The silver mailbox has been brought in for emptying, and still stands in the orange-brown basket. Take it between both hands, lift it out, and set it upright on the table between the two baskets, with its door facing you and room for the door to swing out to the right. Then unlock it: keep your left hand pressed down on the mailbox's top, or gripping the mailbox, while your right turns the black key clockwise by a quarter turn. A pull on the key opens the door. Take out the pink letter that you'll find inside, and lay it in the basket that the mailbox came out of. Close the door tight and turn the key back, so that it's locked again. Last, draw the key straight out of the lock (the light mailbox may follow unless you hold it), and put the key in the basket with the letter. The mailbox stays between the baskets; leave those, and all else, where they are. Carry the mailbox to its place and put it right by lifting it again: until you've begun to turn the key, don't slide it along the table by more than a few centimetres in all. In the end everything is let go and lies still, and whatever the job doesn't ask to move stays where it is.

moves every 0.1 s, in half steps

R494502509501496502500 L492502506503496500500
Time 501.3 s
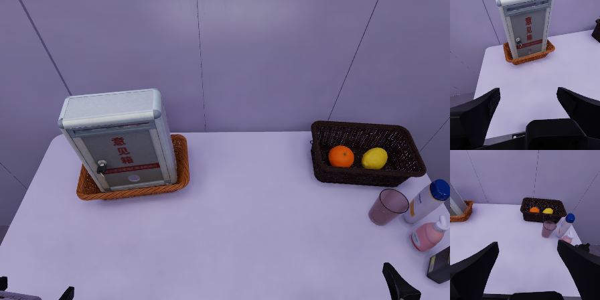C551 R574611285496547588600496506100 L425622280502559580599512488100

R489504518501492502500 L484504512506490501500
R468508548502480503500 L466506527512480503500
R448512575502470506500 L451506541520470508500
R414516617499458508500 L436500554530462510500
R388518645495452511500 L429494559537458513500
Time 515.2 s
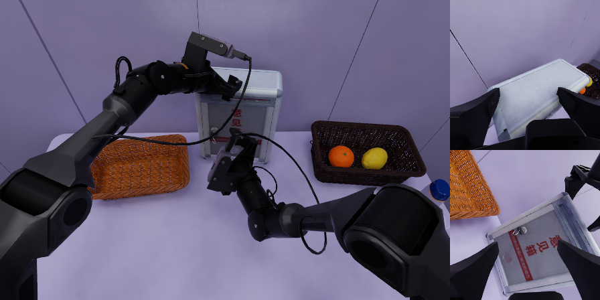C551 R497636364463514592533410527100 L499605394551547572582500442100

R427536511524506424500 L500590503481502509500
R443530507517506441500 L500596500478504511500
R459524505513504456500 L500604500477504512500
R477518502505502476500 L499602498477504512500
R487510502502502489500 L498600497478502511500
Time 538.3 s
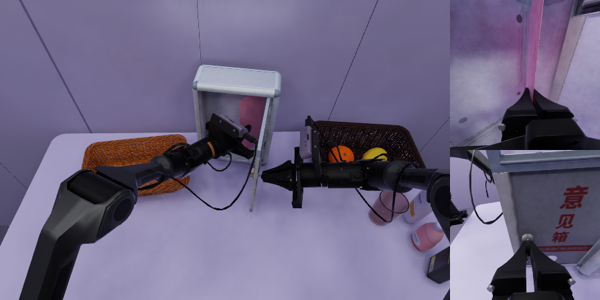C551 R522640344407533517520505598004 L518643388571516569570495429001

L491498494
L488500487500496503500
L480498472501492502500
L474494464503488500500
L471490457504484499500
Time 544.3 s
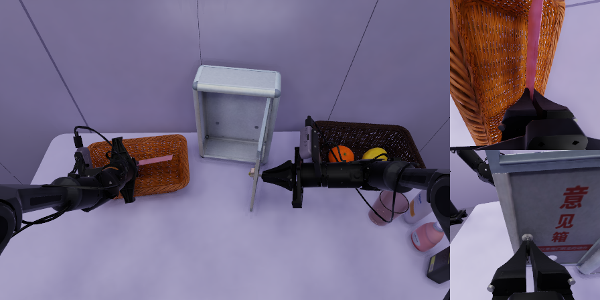C551 R522640344407534518521505598004 L438656366504569572484429569001

L508510501
L506508501
L504506499
hold
hold
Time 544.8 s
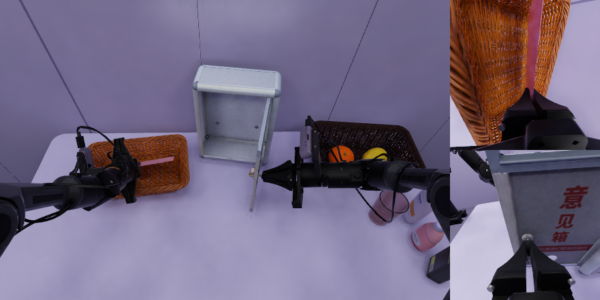C551 R522640344407534518521505598004 L439658366505570571484430570001

hold
hold
R488500501500508500500 L500500500500502500529
R478500504500518500500 L500500500500502500529
R465500506498528501500 L499494496500500500518
R457500509498534501500 L499488491503500500500
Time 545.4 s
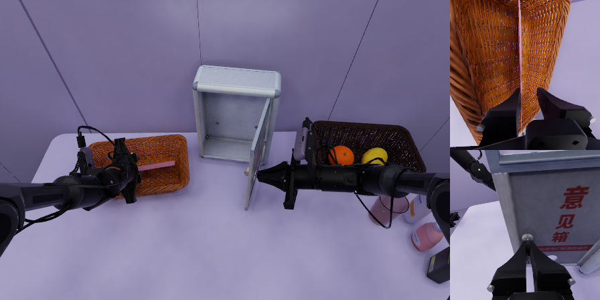C551 R519640345410535526530505595004 L439658366506570571485430570029

R452500515498542501500 L498474480504500499500
R449500518498546501500 L497458468506500498500
R446500524498552501500 L499430468513502498500
R445500530500554500500 L503410470519504499500
R445500537500558500500 L522384489525516504500
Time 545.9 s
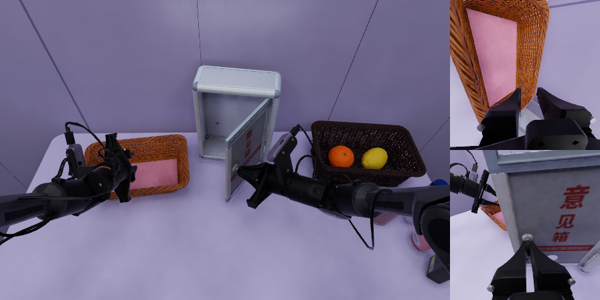C551 R507641350424536555560505580004 L439645362507564577486425564029

R447500543500560500500 L538368505528526512500
R451500548497560500500 L561362523529542523500
R453500554498560501500 L576356536529552533500
R459500559498560501500 L613334557538572556500
R465502560499558498500 L643312571546592578500
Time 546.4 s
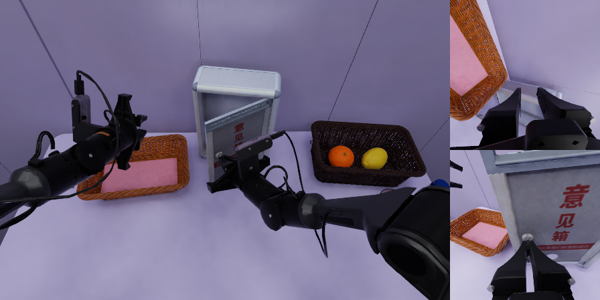C551 R496641360453537580587506548004 L454615371524549584522413545029

R471502558500554497500 L636344565546586578500
R477502556500552497500 L612394549539572571500
R484504553500546497500 L594442541532558561500
R488504548499542496500 L590460539527554554500
R493502542501536494500 L590470539527550554500
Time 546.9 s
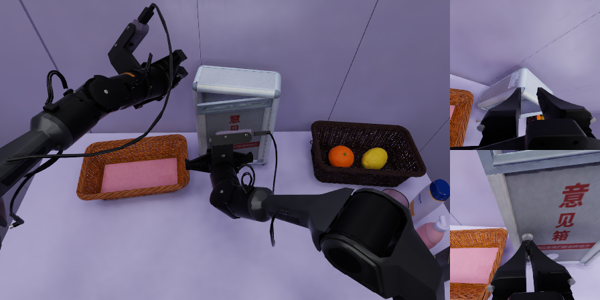C551 R491641371483538591598507516004 L477595383544543579571429499029

R494504536500530493500 L588474540531550556500
R499504523501518494500 L587488538533546560500
R501504512501508494500 L585498539535544561500
R502504503 L577512535531538556500
R502504503 L570524531528532552500
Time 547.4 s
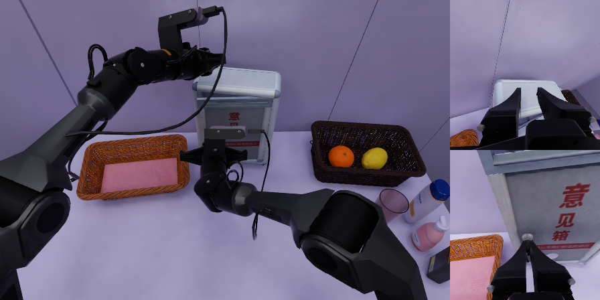C551 R491641375492538592600506506004 L494594393551545573586466462029

R501504502 L550540521519522536500
R501504502 L534548513513514525500
R502504503 L516552505507508513500
R501502502 L508550504504504505500
L506556501497502502500
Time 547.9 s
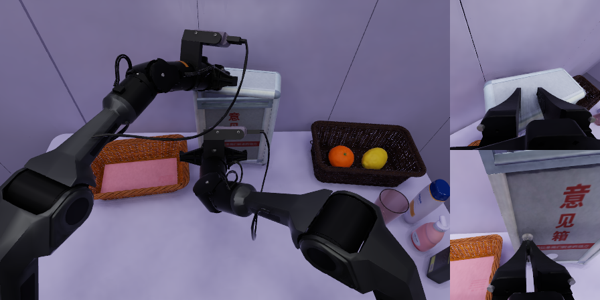C551 R491642375493538592600505505004 L499604395551548571585482451029

L503562498492500503500
L504582495483500507500
L505606489475502510500
L505614489473502510500
L503620488471504511500
L503616488471504511500
L503614488474504512500
L503614488474502512500
L503614488474502512500
L503614488474502512500
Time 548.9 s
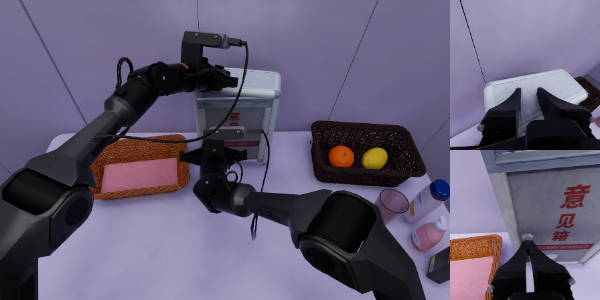C551 R491642375493538592600504506004 L499604395551546573586483451029

L503614488473504510500
L503614488471504511500
L503614488472504513500
R499502506500504500500 L503614488473502510500
R499502513498510501500 L503614488471502511500
R499500513498512501500 L503614488471504511500
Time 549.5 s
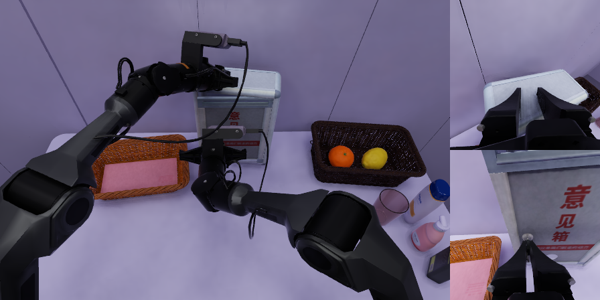C551 R491642376496537593600504503004 L499604396551546573586483451029

R499500513498512501500 L502614486471504511500
R499502513498514501500 L502614486471504511500
R498502511498512501500 L502614486472504513500
R499502513497514502500 L502614486472504513500
R499502513497514502500 L502614486471504511500
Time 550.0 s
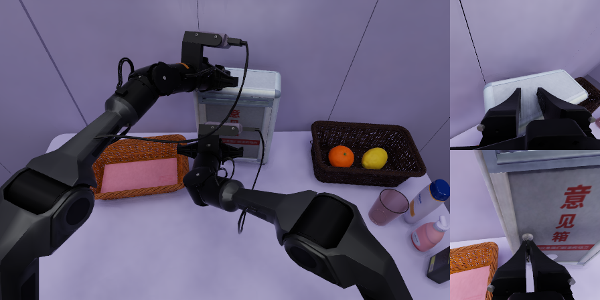C551 R491642380504537593600504494004 L499604396551546573586483451029

R498502511497512502500 L504614485471504511500
R501502512498508501500 L502614486471504511500
R501502512 L502614486472504513500
R501502512 L502614486472504513500
R500500500500500500500 L502614486471504511500
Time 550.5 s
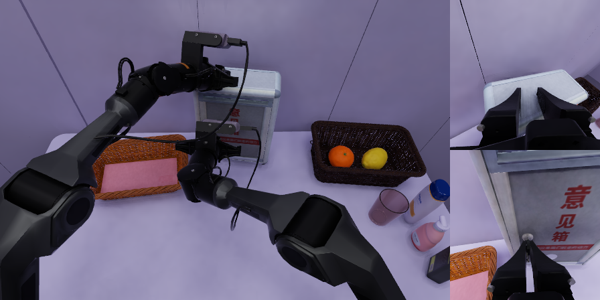C551 R490642381508537593599503490004 L499604396551546573586483451029

R500500500 L504614485471504511500
L503614483471504511500
L501614484471504511500
R500502503501500487500 L503614483471504511500
R497502507501500474500 L503616483472504513500
R499502508503500460500 L503616483472504513500
R499500506503498456500 L503614483471504511500
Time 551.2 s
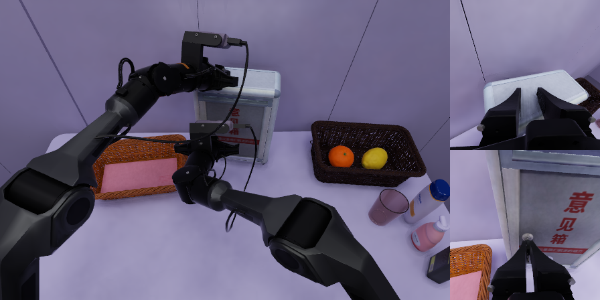C551 R490642382514534593599488490004 L499604396550545573586483452029

R499500506503496456500 L503616483471504511500
R500500507504496458500 L503616483471504511500
R500500507505496456500 L503616483471504511500
R500500507506494454500 L503616483471504511500
R500498507509492454500 L503614483471504511500
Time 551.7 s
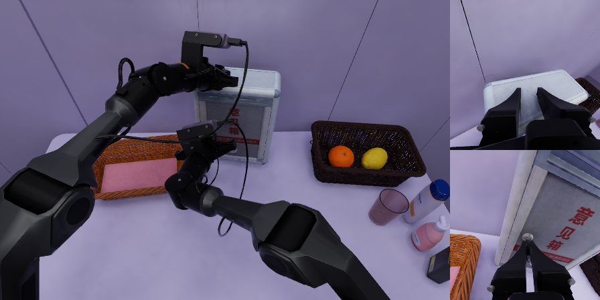C551 R490642382521526594591459491004 L499604396550545573586483452029

R499498508510492456500 L503616483471504511500
R500498510511490457500 L503614483471504511500
R500498510511488457500 L504616482471504511500
R499498508511484457500 L503614483471504511500
R499498508513484456500 L504614482469506512500
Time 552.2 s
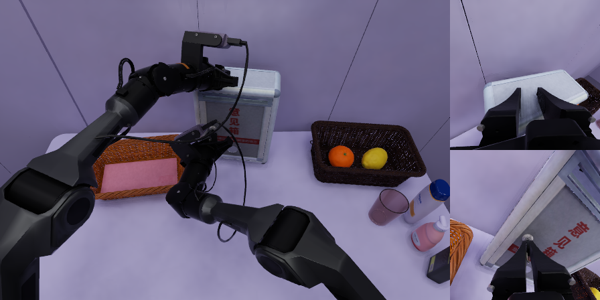C551 R490642382519513597576435493005 L499604396550545574586483452029

R499498508511482457500 L504616482469506512500
R499500508509482459500 L504614482469504512500
R499500508508482460500 L503614480471504511500
R500500510506482464500 L503616480471504511500
R499500508506478464500 L504616482469506512500
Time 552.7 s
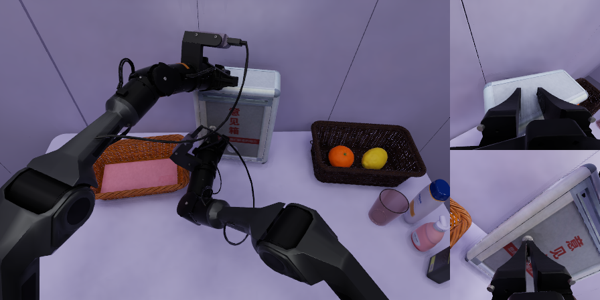C551 R490642382510501600554416496005 L499604396550545574586483452029

R499500508507476463500 L504614482469506512500
R499500508506474464500 L503614480469506512500
R499500508504474465500 L503614480469506512500
R499500508503472466500 L503616480469506512500
R499500508503472466500 L503616480469506512500
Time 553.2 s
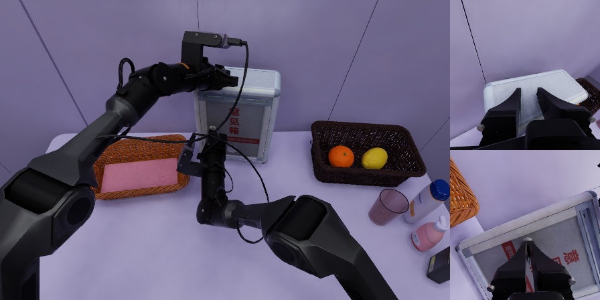C551 R490642382492496600531405499005 L499604397550545574586483452029

R497500507501470467500 L503614480469506512500
R497500507499468468500 L503614480469504512500
R499502506499466468500 L503616480469504512500
R498502504498466470500 L503614480469504512500
R500502503495468469500 L505614479469506512500
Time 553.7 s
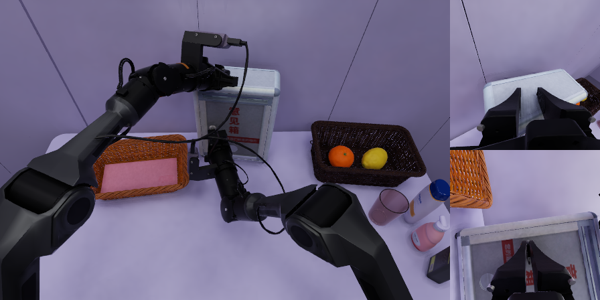C551 R489642382469499595508400501005 L499604397550545574586483452029

R498502501493472470500 L505614479468506511500
R500502500491480467500 L505616479468506511500
R501502502491486464500 L505616479469506512500
R503502500491490460500 L505616479469506512500
R503504500491492457500 L505616479469506512500
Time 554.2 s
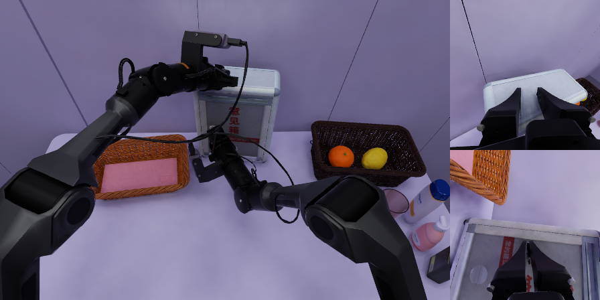C551 R489643382457512590482402505005 L499604397550545574586483452029

R503502500493496470500 L505616479469506512500
R503502500494498485500 L505614479469506512500
R502500503 L505616479469506512500
R501500504 L505616479468506511500
R500500500500500500500 L505614479469506512500
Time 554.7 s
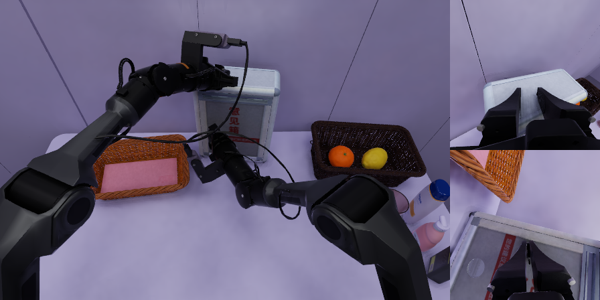C551 R489643382457517588472404505004 L499604397550545574586483452029

L505616479469506512500
L505616479469506512500
L505616479469506512500
L505614479469506512500
L505616479469506512500
L505616479468506511500
L505614479469506512500
L505614479469506512500
L505614479468506511500
L505616479468504511500
L505616479469506512500
R503500500498502514500 L505614479468506511500
R504500499496504528500 L505616479468506511500
R503500498497502534500 L505616479469506512500
R503500498501502532500 L505614479469506512500
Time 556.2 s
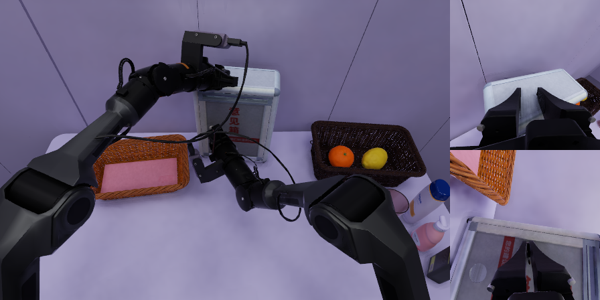C551 R489643381456513589484402506004 L499604397550545574586483452029

R501500492500502520500 L505614479468506511500
R502502486500502510500 L505614479468506511500
R500502480 L505616479469506512500
R501502474 L505616479469504512500
R499502464 L503614480469504512500
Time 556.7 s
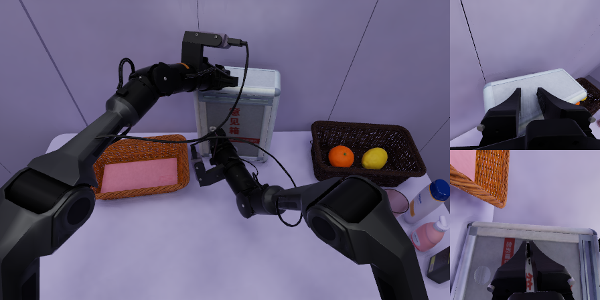C551 R489643378455509589489401505004 L499604397550545574586483452029

R498502460 L503614480468504511500
R497502458 L503614480470504510500
R497500458 L503614480470504510500
R496494471 L503616480469506512500
R497490485 L503614480471506511500
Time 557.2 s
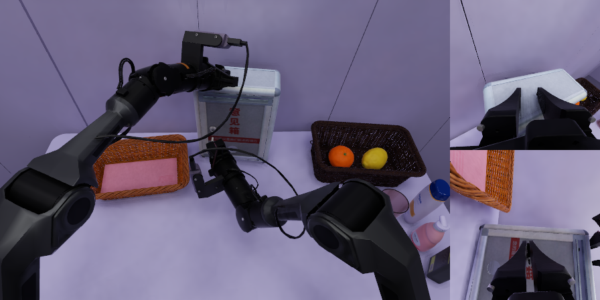C551 R489644371456510589490401506004 L499604396550545574586483452029

R498490494 L503616480469504512500
R499492498 L503616480469504512500
R498494497 L503616480468504511500
R498494497 L503614480470504510500
R498494497 L503614480468504511500
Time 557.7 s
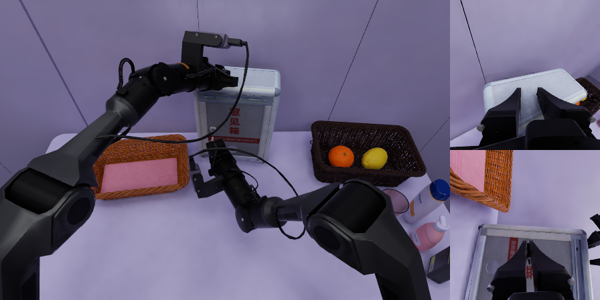C551 R489643371456509589490401506004 L499604397550545574586483452029

L503616480469504512500
L503616480469504512500
L503614480468504511500
L503614480470504510500
R495500494497498502500 L503594480473504510500
R492496486494496505500 L503574483476504508500
R474496482480490520500 L501524484482502506500
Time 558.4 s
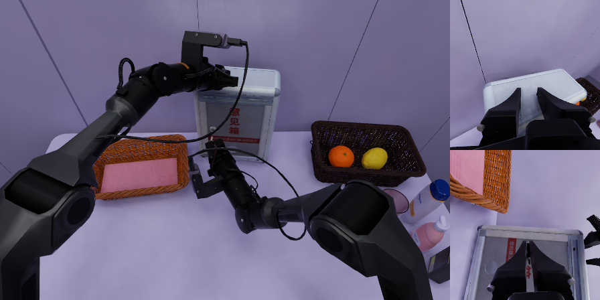C551 R488642370455510589492401507004 L499604396550546573586483452029

R461500481466486532500 L499474486488502501500
R445510488450482544500 L470448492494496499500
R431512493442480550500 L438422500503488498500
R421510500436482551500 L387424508504480499500
R421508503433484551500 L344430510504472502500
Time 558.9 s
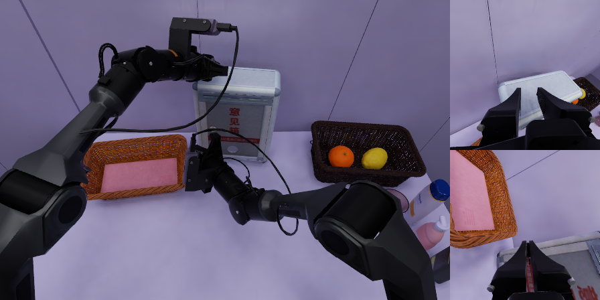C551 R477642367443523579520411541004 L489597396546550573588483456029

R419512504428490547500 L321448499501470504500
R419520504425494542500 L317470490499468506500
R416528504421502538500 L321482474497470507500
R412530502421508535500 L322484466497470507500
R391536503409520541500 L327482455499470508500
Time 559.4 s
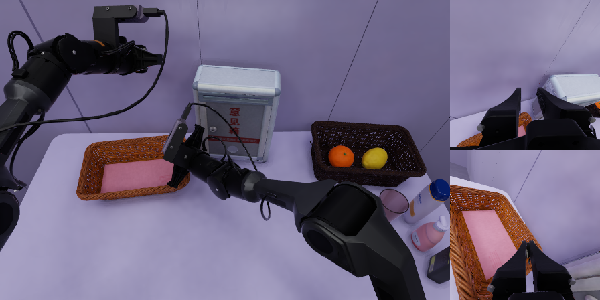C551 R459643369433539564545453576004 L451592393527554580596487477029

R372540504397530545500 L331482445500468507500
R394548503414530535500 L337488428497468507500
R426556500436524524500 L340494419499468508500
R460564507465516510500 L344500408499468508500
R479568512484508502500 L351506400499466508500
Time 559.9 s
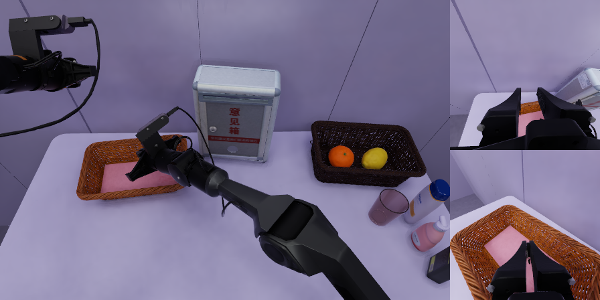C551 R440652370433552554564502577004 L417592377506558581600491499029

R489564513494504499500 L363510389497466507500
R494558512 L371514381497466507500
R497544510 L383524370496464508500
R500534507 L391530364496464508500
R500520507 L406536363495464506500
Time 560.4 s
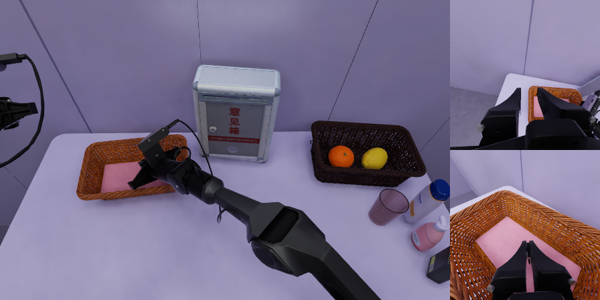C551 R439663371434554553565503576004 L393597351484562577597496524029

R501512509 L419538364495466506500
R502510506 L441532392496474505500
R502508506 L460524421499480506500
R504508505 L479510458501490504500
R504508505 L491500481503494500500
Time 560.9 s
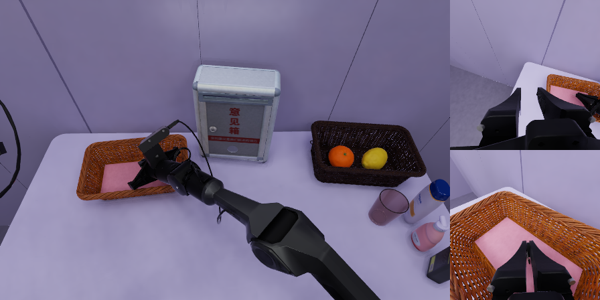C551 R439663371434553554565503576004 L382603332471565571593501537029

R504508505 L496496495
R504508505 L500496497
R504506505 L500496497
R504504505 L500496497
R502500503 L499496498
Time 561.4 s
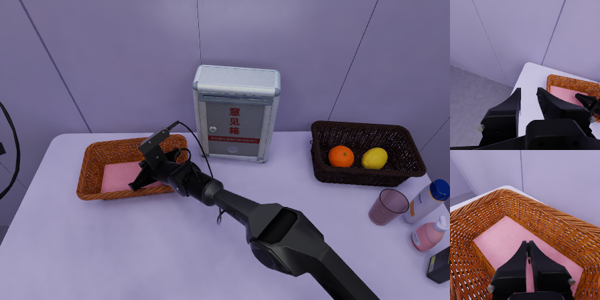C551 R439665371434553554564502576004 L382603332471564571593500538029

R502498506
R501496504
R501496504
R501496502
R500496500
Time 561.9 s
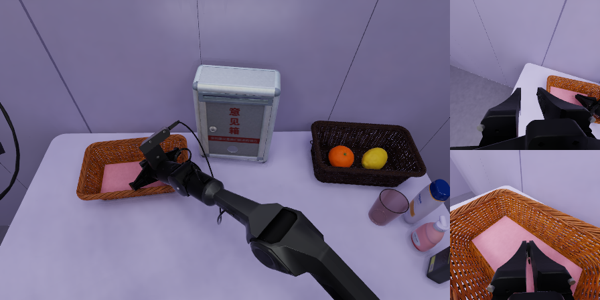C551 R439665371435553554565502576004 L382603332471563572592500538029

hold
hold
R500498500500500500530
R500498500500500500530
R500498500500500500518
hold
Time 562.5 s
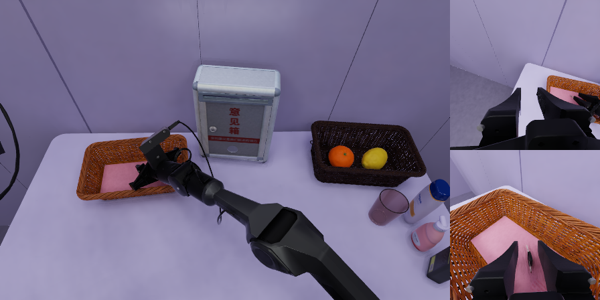C551 R439665371435553554565502576033 L382603332471563572592500538029

hold
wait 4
R502490499
R505484496
R512468489499500498500
R518458484
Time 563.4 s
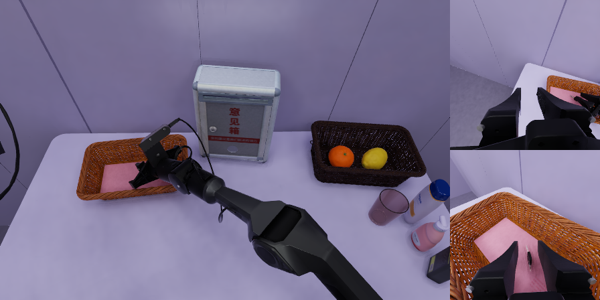C551 R441661371435554554565502576033 L382603332471563572592500538029

R525440480498500497500
R527426476
R535412470
R540408463
R542410462
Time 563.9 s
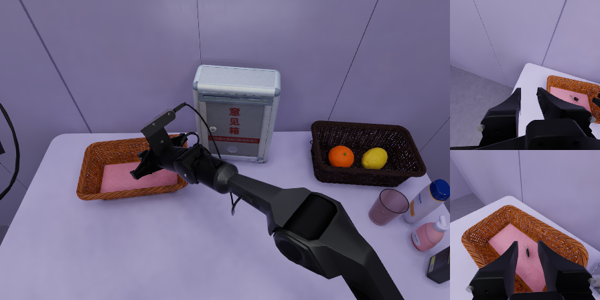C551 R447642366435553554565502576033 L382603332471563572592500538029

R539414462500498500500
R531440468
R523464474
R513494483
R506512488
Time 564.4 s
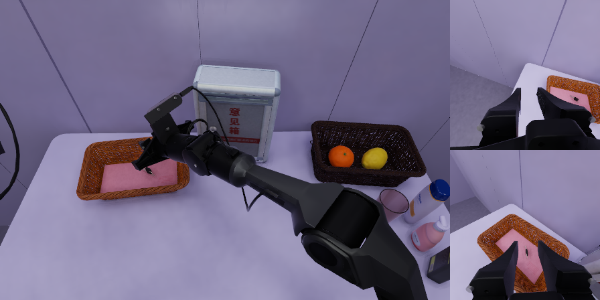C551 R452628362434551555564501576033 L382603332471563572592500538029

R503518490
R501518492
R501518492
R501516492
R500514493
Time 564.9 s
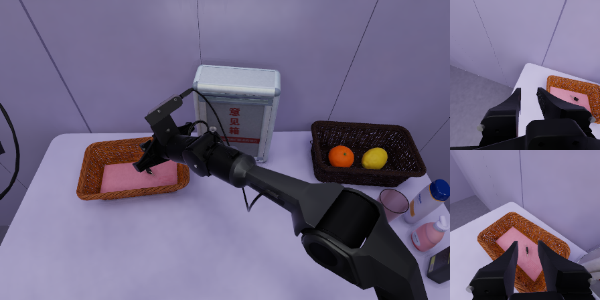C551 R452630362434553554564501576033 L382603332471563572592500538029

R499508496
R499504496
R499504498
hold
hold
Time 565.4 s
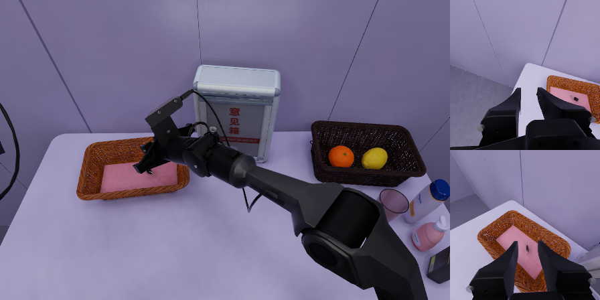C551 R452631361435554554564502577033 L382603332471563572592500538029

hold
hold
hold
hold
hold
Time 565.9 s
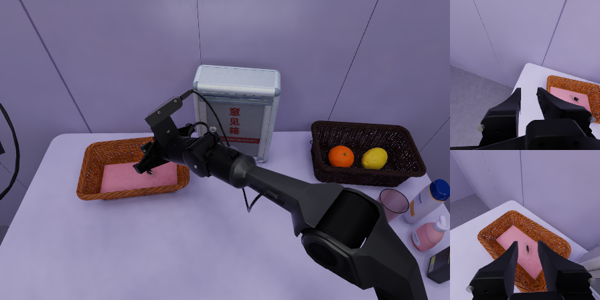C551 R452631361435554554564502577033 L382603332471563572592500538029

hold
hold
hold
hold
hold
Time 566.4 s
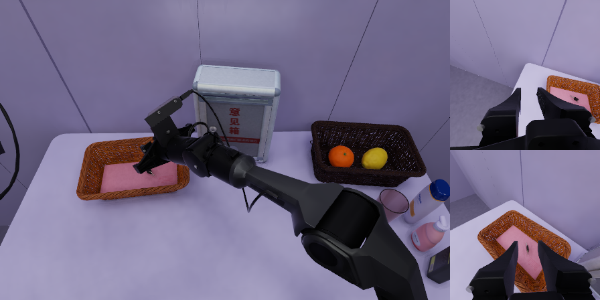C551 R452631361435554554564502577033 L382603332471563572592500538029

done
